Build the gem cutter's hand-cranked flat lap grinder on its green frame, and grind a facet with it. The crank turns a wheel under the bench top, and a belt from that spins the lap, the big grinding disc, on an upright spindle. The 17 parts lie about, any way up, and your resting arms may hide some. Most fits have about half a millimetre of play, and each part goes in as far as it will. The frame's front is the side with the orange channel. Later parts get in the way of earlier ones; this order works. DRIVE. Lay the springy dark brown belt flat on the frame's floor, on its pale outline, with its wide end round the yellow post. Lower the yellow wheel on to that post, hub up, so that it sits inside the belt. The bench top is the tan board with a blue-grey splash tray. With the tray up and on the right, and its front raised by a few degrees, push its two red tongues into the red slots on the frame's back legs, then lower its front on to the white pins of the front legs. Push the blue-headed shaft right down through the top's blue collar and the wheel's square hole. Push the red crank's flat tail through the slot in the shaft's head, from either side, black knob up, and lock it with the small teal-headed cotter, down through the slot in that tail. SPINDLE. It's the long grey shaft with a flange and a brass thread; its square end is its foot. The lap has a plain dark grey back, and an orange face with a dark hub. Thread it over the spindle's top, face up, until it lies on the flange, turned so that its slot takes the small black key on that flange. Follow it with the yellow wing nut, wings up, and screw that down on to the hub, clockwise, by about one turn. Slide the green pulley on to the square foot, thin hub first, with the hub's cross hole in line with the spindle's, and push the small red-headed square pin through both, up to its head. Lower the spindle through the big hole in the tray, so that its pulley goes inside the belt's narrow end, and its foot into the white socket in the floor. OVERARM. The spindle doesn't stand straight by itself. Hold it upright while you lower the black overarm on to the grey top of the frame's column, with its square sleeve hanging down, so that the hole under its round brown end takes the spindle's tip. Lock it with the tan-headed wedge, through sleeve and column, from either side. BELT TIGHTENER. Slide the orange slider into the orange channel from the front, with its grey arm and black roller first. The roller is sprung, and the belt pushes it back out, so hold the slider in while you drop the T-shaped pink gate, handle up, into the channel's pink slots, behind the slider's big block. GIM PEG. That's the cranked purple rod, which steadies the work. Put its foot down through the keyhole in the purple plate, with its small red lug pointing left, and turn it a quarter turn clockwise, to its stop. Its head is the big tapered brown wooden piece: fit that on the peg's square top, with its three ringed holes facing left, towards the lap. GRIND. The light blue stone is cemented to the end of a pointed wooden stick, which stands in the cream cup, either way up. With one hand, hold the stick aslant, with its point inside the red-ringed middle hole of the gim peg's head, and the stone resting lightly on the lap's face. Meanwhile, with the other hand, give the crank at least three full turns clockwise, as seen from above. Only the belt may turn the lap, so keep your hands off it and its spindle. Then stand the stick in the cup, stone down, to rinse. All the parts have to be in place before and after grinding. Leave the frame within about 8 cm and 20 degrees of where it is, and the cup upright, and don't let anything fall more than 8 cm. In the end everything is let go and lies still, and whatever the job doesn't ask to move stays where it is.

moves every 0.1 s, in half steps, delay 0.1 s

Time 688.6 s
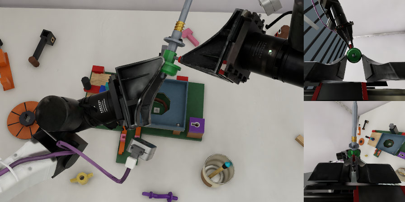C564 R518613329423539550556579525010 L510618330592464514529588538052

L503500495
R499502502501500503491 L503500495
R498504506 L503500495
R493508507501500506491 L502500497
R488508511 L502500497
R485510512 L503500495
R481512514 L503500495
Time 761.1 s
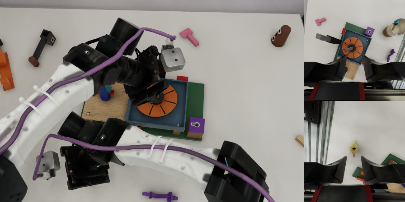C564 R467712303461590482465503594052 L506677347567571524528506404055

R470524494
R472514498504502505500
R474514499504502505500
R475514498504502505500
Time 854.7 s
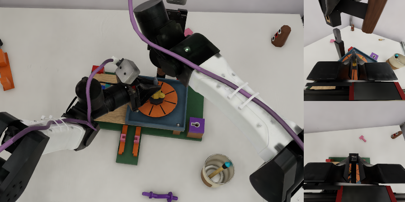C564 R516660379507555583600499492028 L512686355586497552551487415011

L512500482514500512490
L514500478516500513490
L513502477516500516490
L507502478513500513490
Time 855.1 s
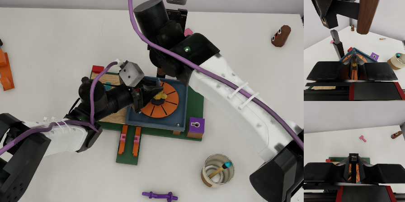C564 R516660379507555583600499492028 L514686354586498552551494414011

L502502482508500510490
L497502486506500506490
L496502488504500505491
L494502487504500505491
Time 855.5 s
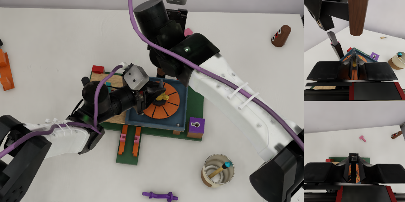C564 R516660379507555583600499492028 L515686354586498552552497414011

L496502488504500505491
L495502489
L494502491
L493502496
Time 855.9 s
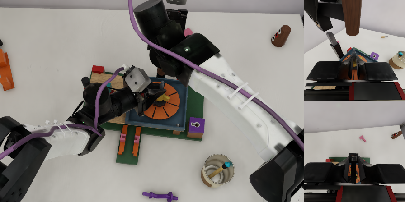C564 R516660379507555583600499492028 L515686353586499552552500414011

L494502498
L496502499
hold
hold
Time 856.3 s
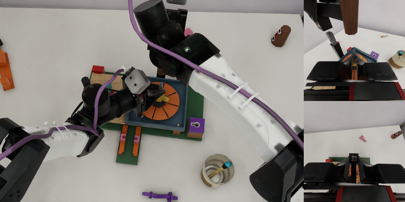C564 R516660379507555583600499492028 L515686352586499552552500414011

R501504498
R501510498
R501516498498500499490
R504520498
R504520498
R503520499
R501512498
R500508500
R500508500
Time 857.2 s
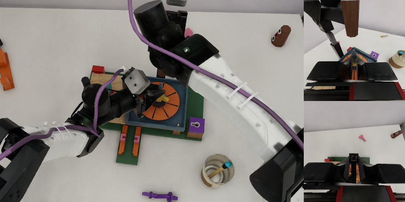C564 R517662379507556583600498492028 L515686352586499552552500414011

R500508500
R500506500
R500502500
R500494500
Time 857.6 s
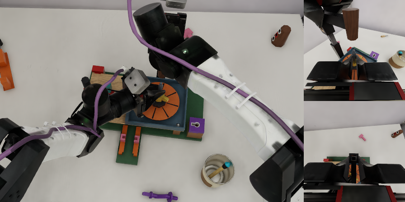C564 R517664379508556582600498492028 L515686352586499552552500414011

R500492500
R501492498
R501492498
R501492498
R501492498
R501492498
R499492497
R499492497
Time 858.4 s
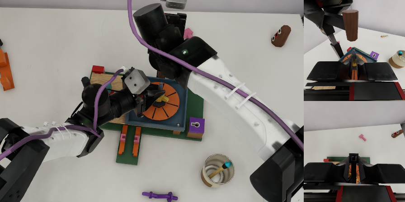C564 R517664379507556582600498492028 L515686352585499552552500414011

R501494498
R501494498
R501494498
R501494498
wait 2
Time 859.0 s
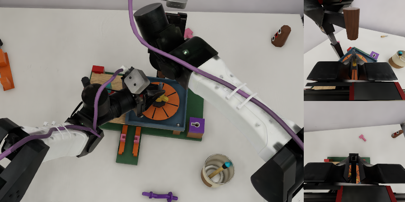C564 R517663379507556583600499492028 L514686352585499552552500415011

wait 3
R500504500
R500506500
R500510500497500498490
R498514499
R498512499
R498512499
R498512499
R498512499
R498512499
R500512500
R500512500
R500512500
R498510499
R498510499
R500510500
R500510500
R500510500
R499508502
R497508501
R499508502
R499508502
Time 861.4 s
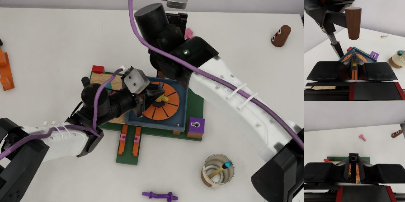C564 R517663379507556582600498492028 L514686352585499552552500415011

R497506501
R497506501
R499504502
hold
R499504502
R497504501
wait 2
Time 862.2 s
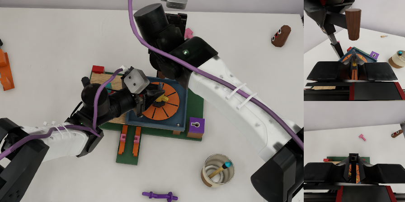C564 R517664379508557582600498492028 L514686352586499552552500414011

hold
R500496500
R500496500
R502500501
R502506501501500503490
R502512501
R502518501
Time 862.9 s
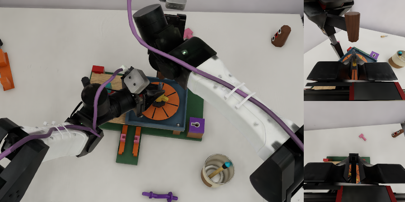C564 R517665379507557582600498492028 L514686352586499552552500414011

R502514501
R502508501
R502506501
R502502501
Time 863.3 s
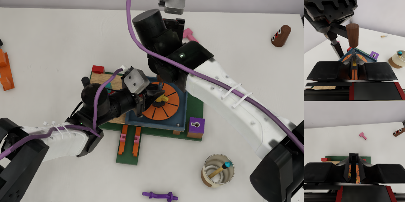C564 R517669379508558581600497492028 L514686352586499552552500414011

R502502501
R502506501
R502508501
R502510501
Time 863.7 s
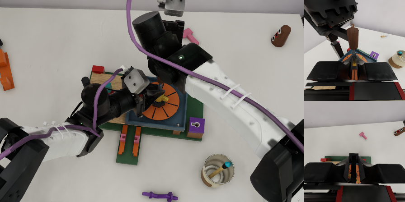C564 R517671379508557582600498492028 L514686352586499552552500414011

R502512501
R502512501
R502514501
R502516501
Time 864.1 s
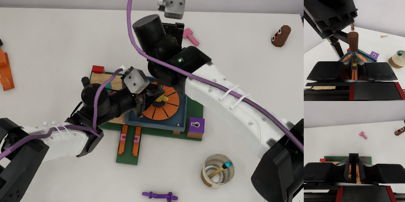C564 R517672379508557582600498492028 L514686352586499552552500414011

R500500500500500500490
R500500500
hold
hold
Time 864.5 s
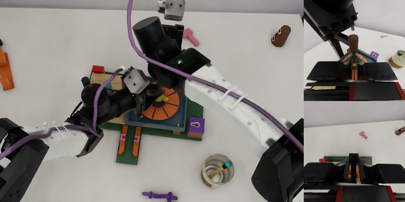C564 R517673379508557582600498492028 L514686352586499552552500414011

R502496501502500501490
R502496501503498502490
R502496501
hold
R502496501
R502496501
R502496501
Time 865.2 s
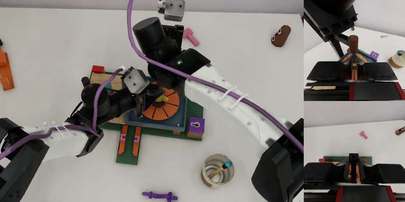C564 R517674379508557582600498492028 L514686352586499552552500414011

R502494501
R502494501
R502492501
R502490501
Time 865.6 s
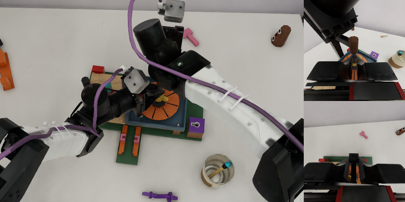C564 R517674379507556582600498492028 L514686352586499552552500414011

R502490501
R502490501
R502490501
R502492501
R502492501
R502490501
R502490501
R502492501
R502492501
R502492501
R502492501
R502492501
R502492501
R502492501
R500492500
R500492500
R502498501
R502504501
R502510501
R500516500
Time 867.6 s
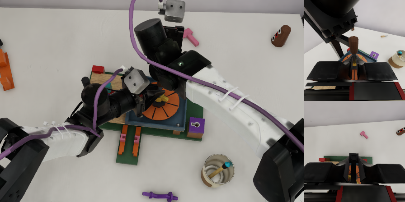C564 R517674379506557582600499493028 L514686352586499552552500414011

R502516501
R502516501
R502516501
R500516500
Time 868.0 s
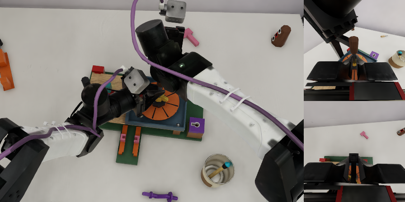C564 R517674379506556583600500493028 L514686352586499552552500414011

R502516501
R500516500
R500516500
R500516500
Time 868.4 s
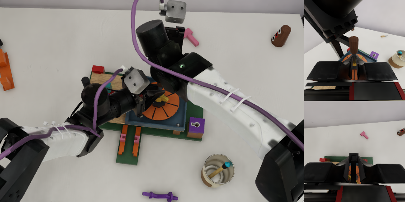C564 R517674379505555583600500494028 L514686352586499552552500414011

R502516501498502499524
R502516501498502499524
R500516500498502499523
R497514498
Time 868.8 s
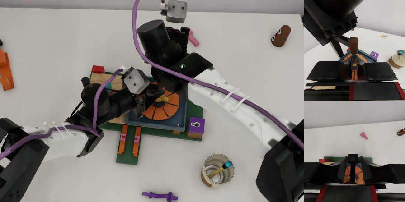C564 R518675380506555583600500493048 L514686352586499552552500414011

R492512494
R492512494
R495512497
R494510494
R492508490
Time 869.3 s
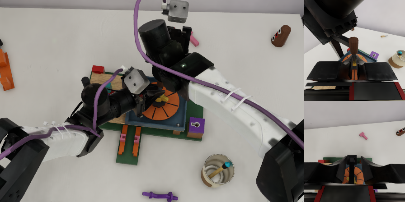C564 R518675380507555583600500492049 L514686352586499552552500414011

R492508490
R492508490
R492508490
R494508491
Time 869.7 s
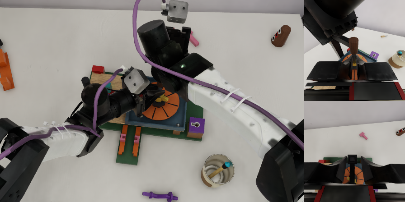C564 R518675380507554584600500492049 L514686352586499552552500414011

R496508492
R498506496
R498504499
hold
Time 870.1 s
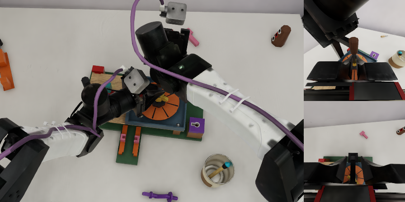C564 R517675378507556583600499492049 L514686352586499552552500414011

hold
hold
hold
hold
hold
